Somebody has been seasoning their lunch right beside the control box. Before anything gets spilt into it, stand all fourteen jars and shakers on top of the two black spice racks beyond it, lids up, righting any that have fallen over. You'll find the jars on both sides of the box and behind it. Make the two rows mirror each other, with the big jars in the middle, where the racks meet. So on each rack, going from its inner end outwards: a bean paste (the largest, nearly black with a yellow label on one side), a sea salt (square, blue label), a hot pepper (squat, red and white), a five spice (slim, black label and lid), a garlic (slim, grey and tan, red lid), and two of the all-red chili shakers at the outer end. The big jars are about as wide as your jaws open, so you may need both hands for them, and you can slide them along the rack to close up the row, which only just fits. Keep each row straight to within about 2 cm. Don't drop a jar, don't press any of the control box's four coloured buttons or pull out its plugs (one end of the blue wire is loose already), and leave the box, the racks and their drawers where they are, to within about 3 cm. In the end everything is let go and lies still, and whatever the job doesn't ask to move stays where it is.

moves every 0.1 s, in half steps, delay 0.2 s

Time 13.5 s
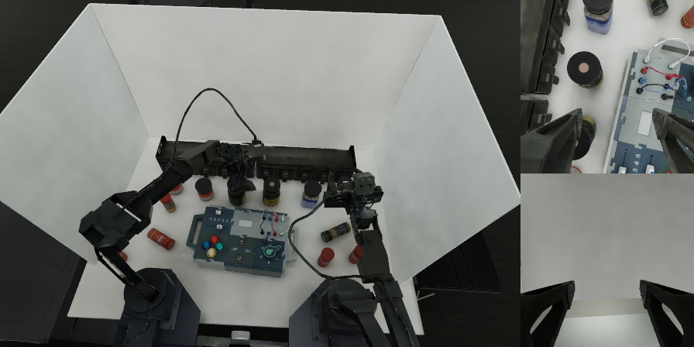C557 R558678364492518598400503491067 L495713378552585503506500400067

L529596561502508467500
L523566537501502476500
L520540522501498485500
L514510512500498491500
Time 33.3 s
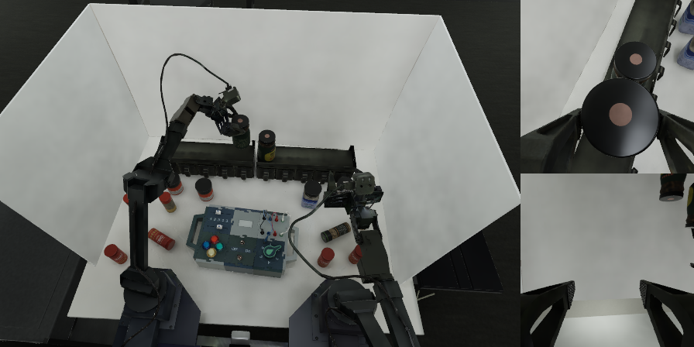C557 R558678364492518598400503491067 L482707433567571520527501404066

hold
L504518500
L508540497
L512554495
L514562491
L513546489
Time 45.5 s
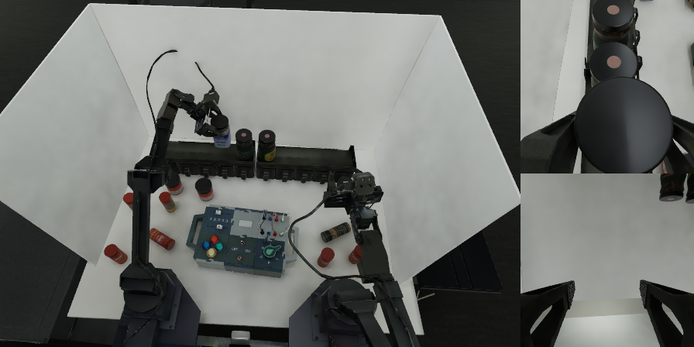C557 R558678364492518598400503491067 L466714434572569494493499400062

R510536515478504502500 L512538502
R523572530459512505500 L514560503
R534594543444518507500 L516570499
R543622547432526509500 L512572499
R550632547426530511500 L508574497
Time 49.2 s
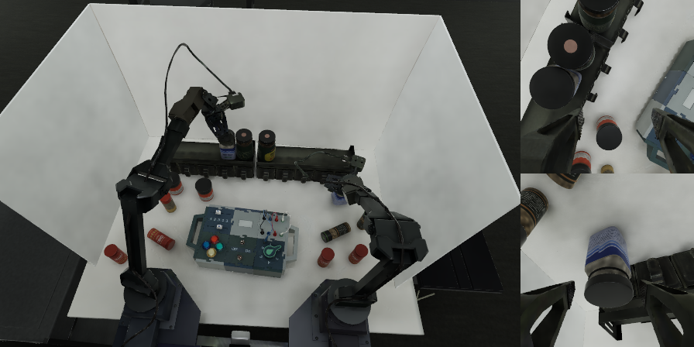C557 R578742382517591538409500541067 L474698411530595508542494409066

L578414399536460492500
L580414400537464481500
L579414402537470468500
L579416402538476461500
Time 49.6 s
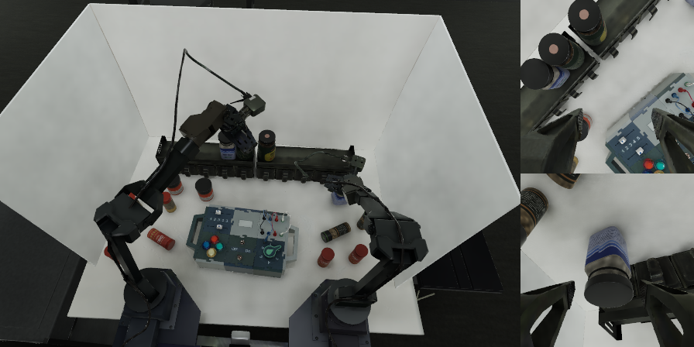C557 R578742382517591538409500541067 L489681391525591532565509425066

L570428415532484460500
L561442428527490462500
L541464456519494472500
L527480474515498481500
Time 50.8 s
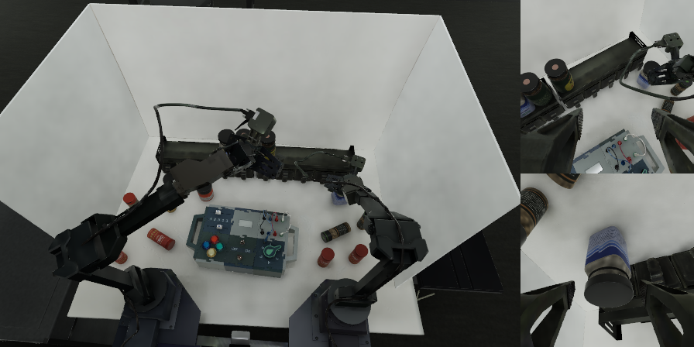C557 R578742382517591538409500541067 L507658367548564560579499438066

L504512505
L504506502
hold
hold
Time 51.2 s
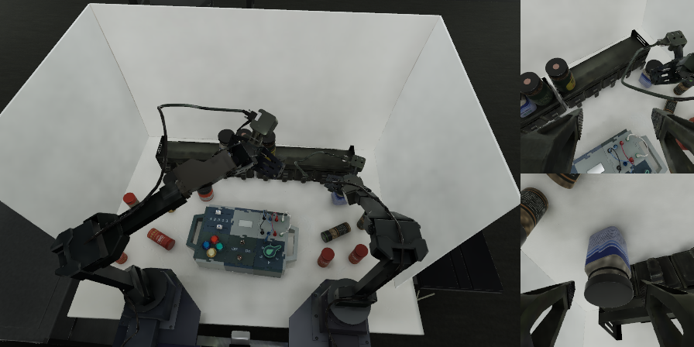C557 R578742382517591538409500541067 L507660367547565560579500439066

hold
R501520503
R503538506
R508550515
R514546525
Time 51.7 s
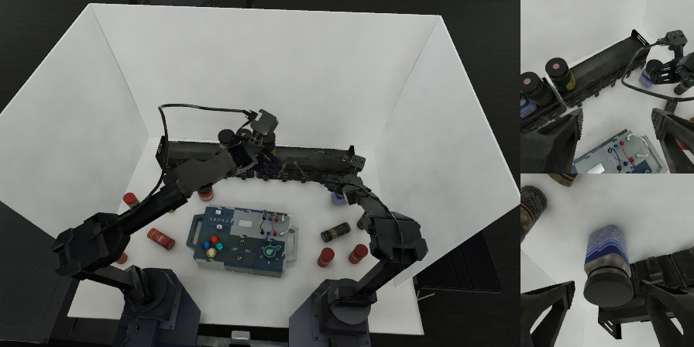C557 R578743383518590539409500541067 L507660368546565560579500439066

R516532533
R515518540
R514508537
R513504539
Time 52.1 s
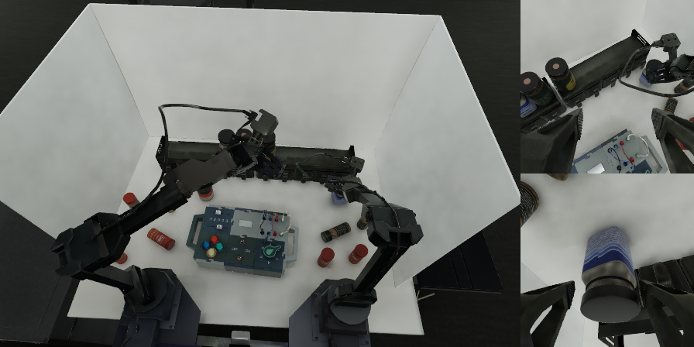C557 R580749387518591538409501541067 L507660368546565560579500439066

R512504533
R514504533
R509502521
R506502510
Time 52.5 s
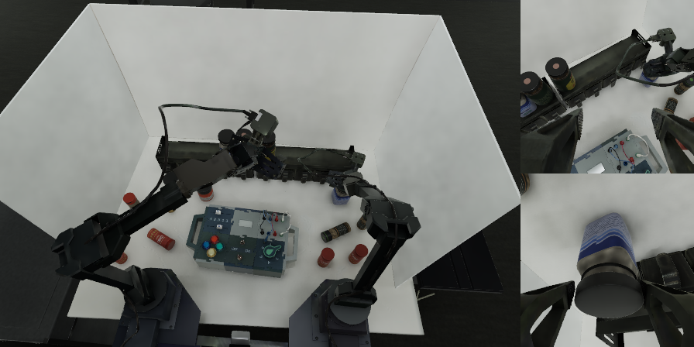C557 R582750392517591538408500540067 L507660368546565560579500439066

R502500505
R502502505
R502502505
R502502505
R502500505501500498460
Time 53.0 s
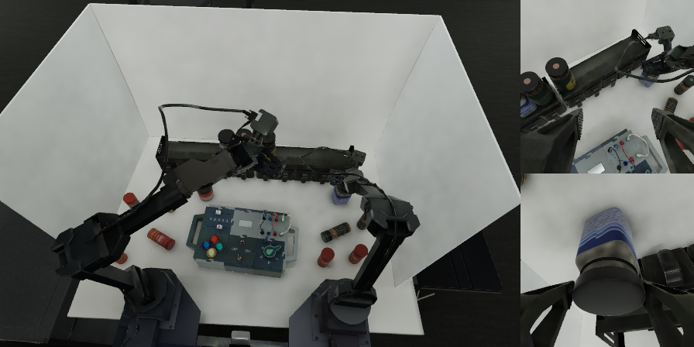C557 R583750394517591538409500540067 L507660368546565560579500439066

R502500501501498498460
R499500502500498500460
R498502499500500500460
R500502500500500500460
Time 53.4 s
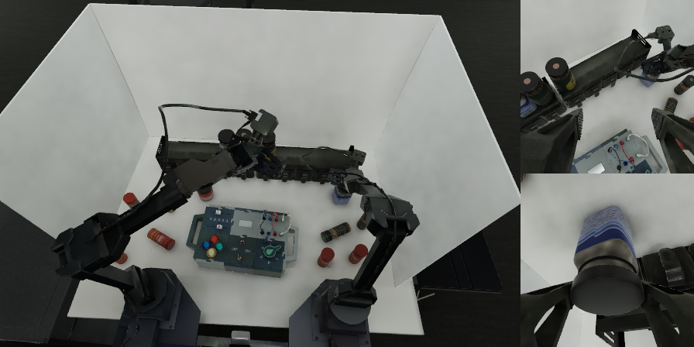C557 R583750394518591538408501540062 L507660368546565560579500439066

hold
hold
R498480499
R498462499
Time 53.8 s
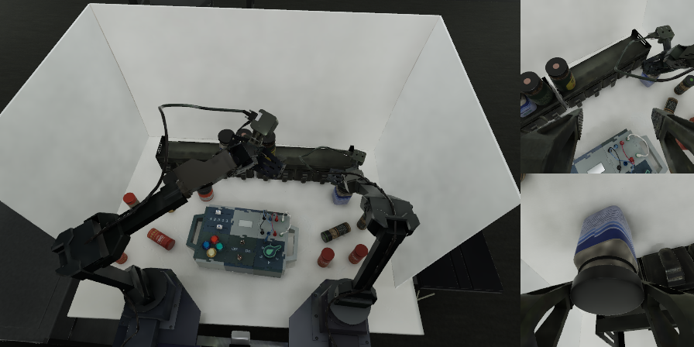C557 R583750394518591538408501540062 L507660368546565560579500439066

R500436500
R501412507
R489386512504494500490
R478374511502488501490
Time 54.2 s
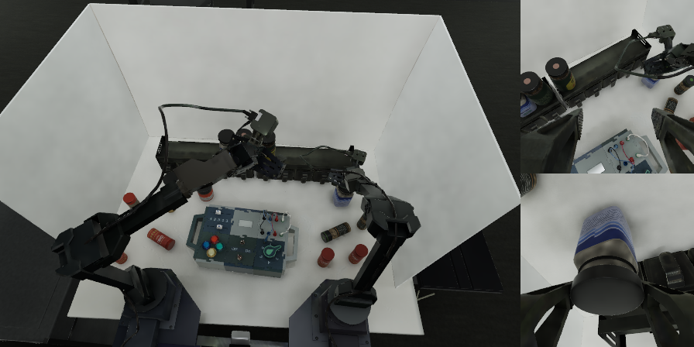C557 R584747392517592535409502540062 L507660368546565560579500439066

R454366514502472501490
R432362523504460502490
R416364535507446504490
R410370543509438505490
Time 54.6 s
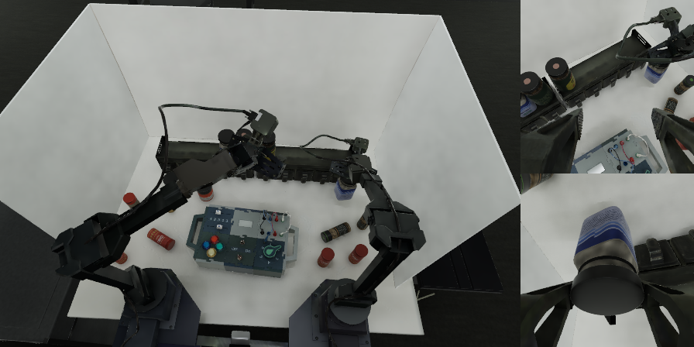C557 R580731393514593533405503530062 L507660368546565560579500439066

R410382550509436505490
R411388553511434506490
R409410561511432506490
R408434567507432504490
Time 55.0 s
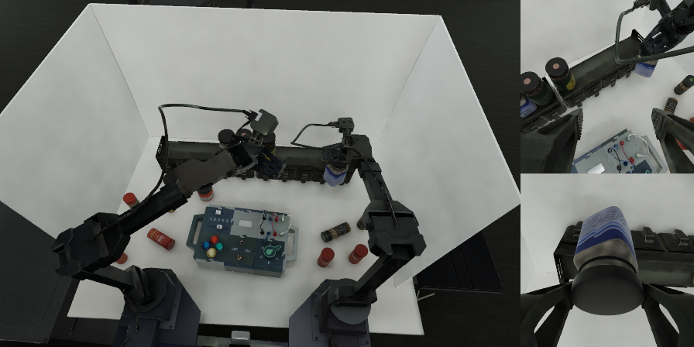C557 R567713400499593536400502493062 L507660368546565560579500439066

R404450574507434504490
R403454577507434504490
R403464573506440506490
R406468566506444506490
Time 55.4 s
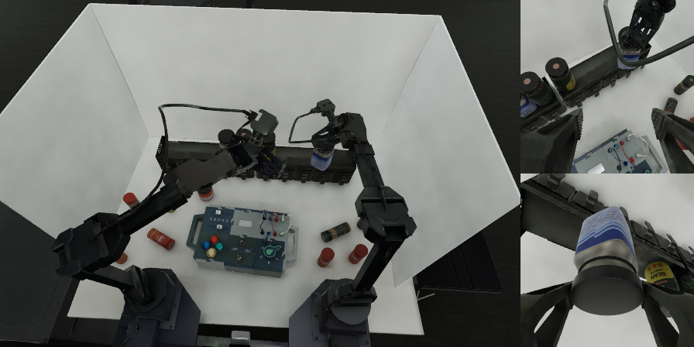C557 R553705411484593533412501453062 L507660368546565560579500439066

R407472560506450506490
R410476554506456506490
R414490547506464506490
R417500542508470506490
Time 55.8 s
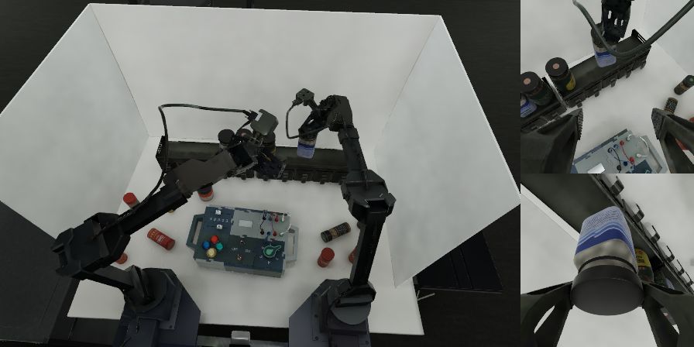C557 R540705423473593526431500428062 L507660368546565560579500439066

R436508527506478506490
R454504514507486504490
R470488505507492504490
R478476502507496504490
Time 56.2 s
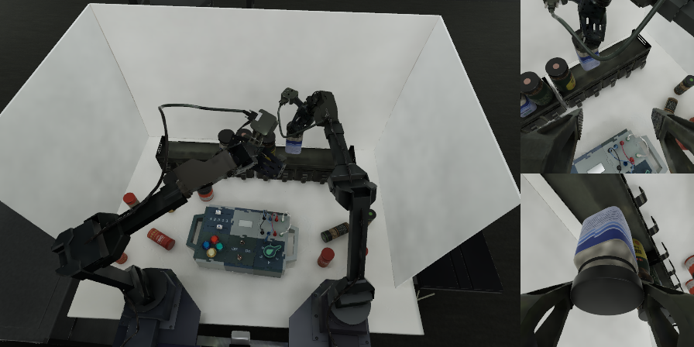C557 R530711430468592521443499418062 L507660368546565560579500439066

R482472500506496506490
R480470499507496504490
R482468500506496506490
R483468498507496504490
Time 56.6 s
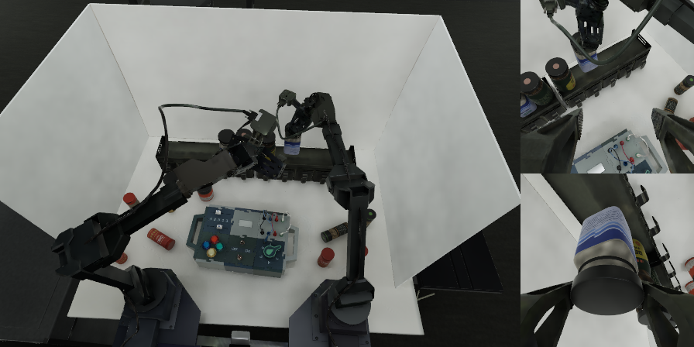C557 R529712431468592521444499417062 L507660368546565560579500439066

R483472498505498503490
R488474498
R492476498
R500476500
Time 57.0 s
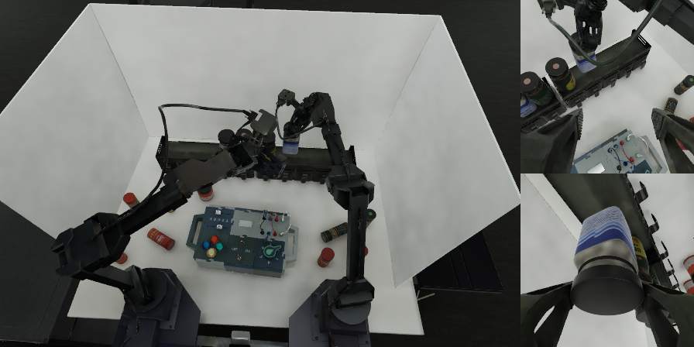C557 R528712430467592521445499417062 L507660368546565560579500439066

R503480499
R504484502
R500492500
R504498500
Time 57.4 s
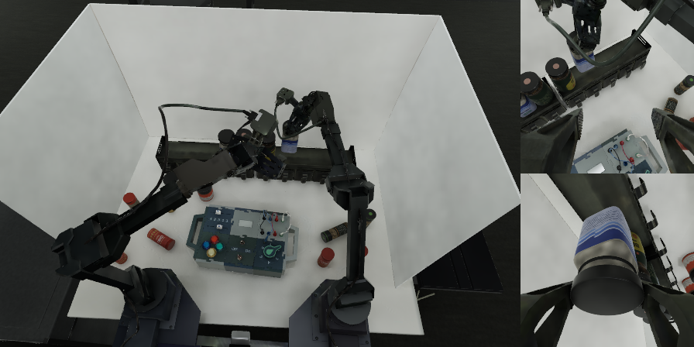C557 R527709430466591523445500416062 L507660368546565560579500439066

R503500499
hold
hold
R503504499
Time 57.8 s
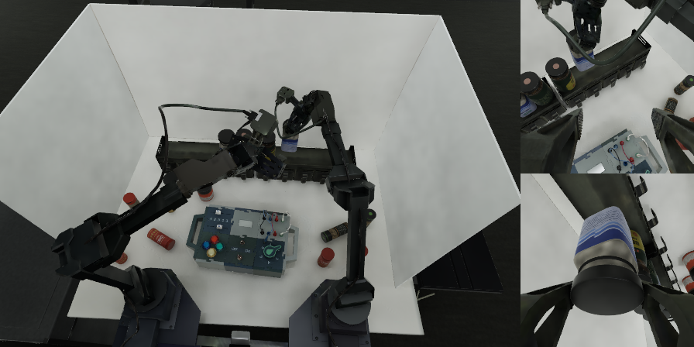C557 R527708430466591523445501417062 L507660368546565560579500439066

hold
hold
hold
R503504499
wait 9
R492520503500494500490 L482504491497492501500
R485540503500490500490 L465506484494484503500
R482564504499490502490 L426512468487466507500
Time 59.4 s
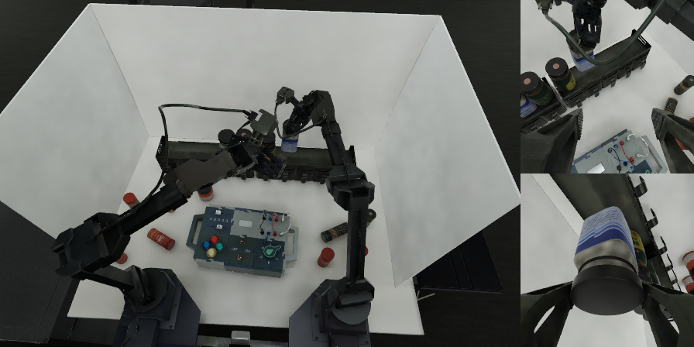C557 R527708430466591523445501416062 L507660368546565560580500439066

R479582505497490501490 L396516457482452509500
R480590503497494501490 L367518448482438509500
R481594501 L355524441484428509500
R476580499 L352524442489424508500
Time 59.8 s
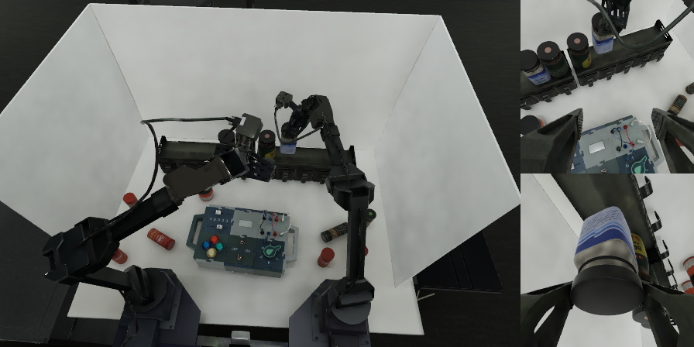C557 R526715431465591524448502414062 L495661362531571563591497460066

R474566498496496500490 L356524442494426508500
R475548496496496500490 L376522452497436510500
R481538497 L396518461500444509500
R484534496494496499490 L426516472502460510500
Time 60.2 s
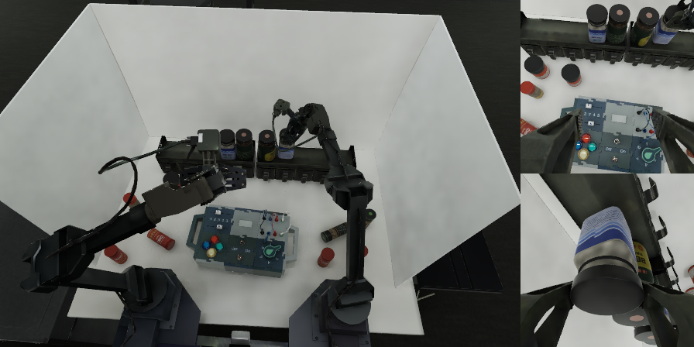C557 R524723432465591524449503414062 L471664352500576565600496504066

R488532498496498500490 L447514481503472508500
R490530497 L471512491501486507500
R488526498 L483510498501494507500
R490522497496498500514 L491510500501496507500
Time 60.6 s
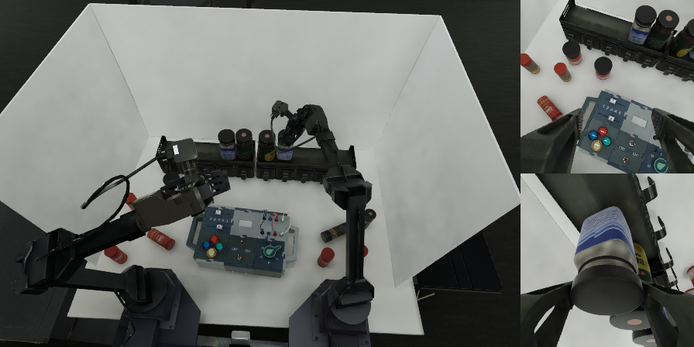C557 R523724432465591523449502414062 L459665347485575564596497527066

R492516498496498500505 L493512501499498506500
R496506498 L495510502499498506500
L495510502499498506500
R500506500 L496508500
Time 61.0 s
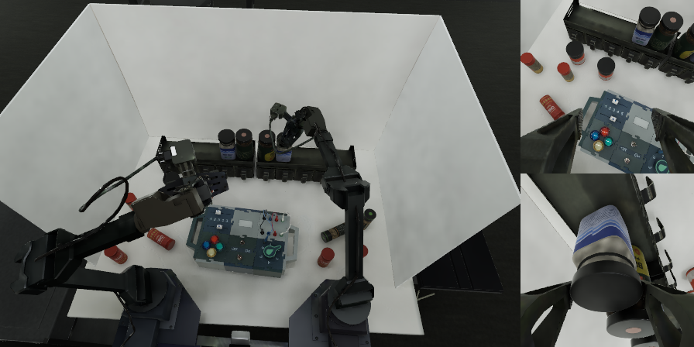C557 R522727431465591522450501414066 L458665347483575564596498528066

R501506498 L497506501
R501496498 L499504502
R504486497
R507470495
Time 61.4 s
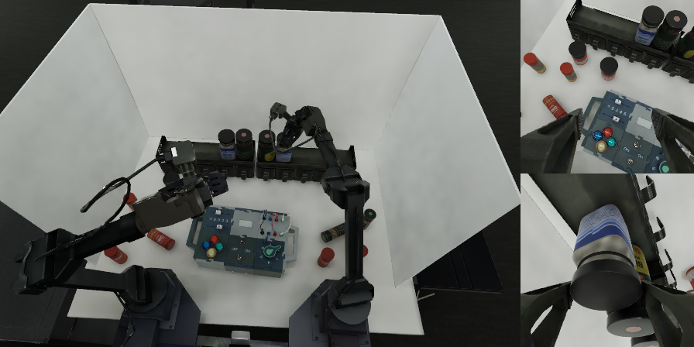C557 R522726431464591521450501414066 L457666347482575563596499528066

R514456494
R520438492
R523422492504500500500
R501418480508488497500
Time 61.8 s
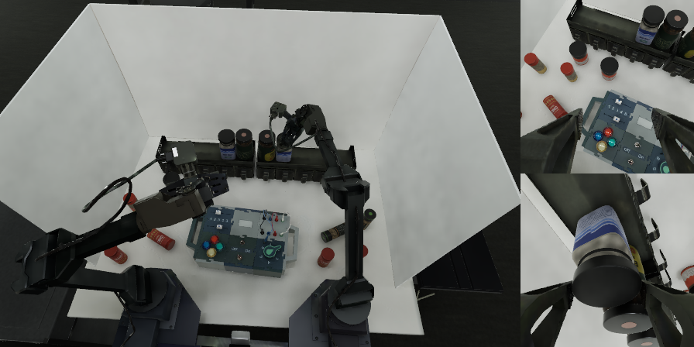C557 R522724430464592519451499413066 L457666347481575563596500529066

R479412471514474496500
R431436450515452492500
R391466433515438488500
R363498421513436493500
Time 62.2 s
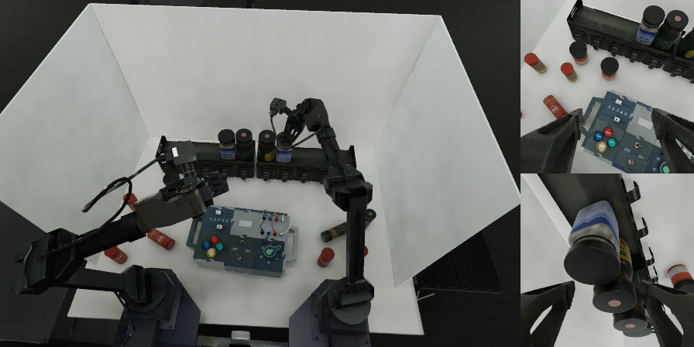C557 R520715426464592517461502408067 L457666347481575563596500529066

R358520418509442496500
R367542425503460504500
R373556433497474510500
R377574442495488513500
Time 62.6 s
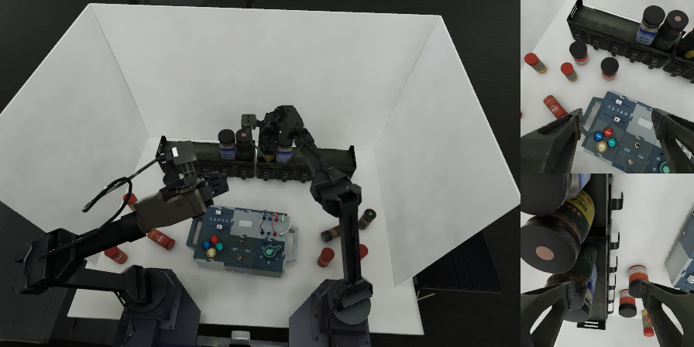C557 R496717413462592509498509400067 L457666347481575563596500529066

R377594446493496514500
R379606450491504518500
R384610454489510521500
R406606464489514521500
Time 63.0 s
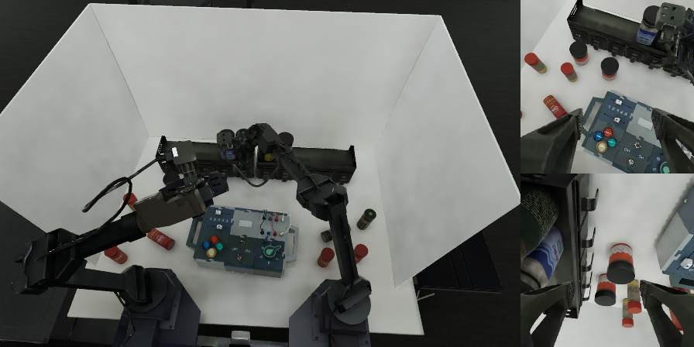C557 R473728403454588505506508401067 L457666347481575563596500529066

R428600473488516519500
R461580484490514511500
R482562491493510505500
R496538495495504502500
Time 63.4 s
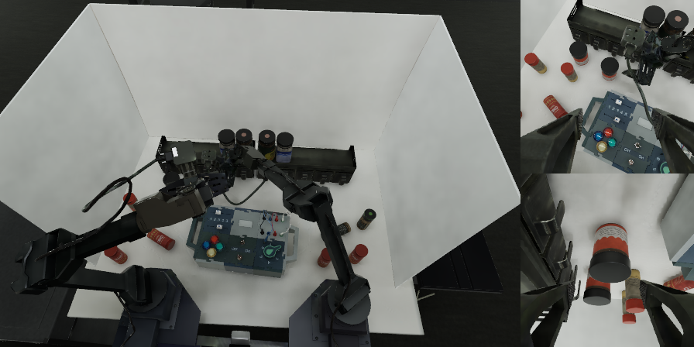C557 R456744397443582504499503400067 L457666347481575563596500529066

R502522496
R505514498
R505506498
R505506498
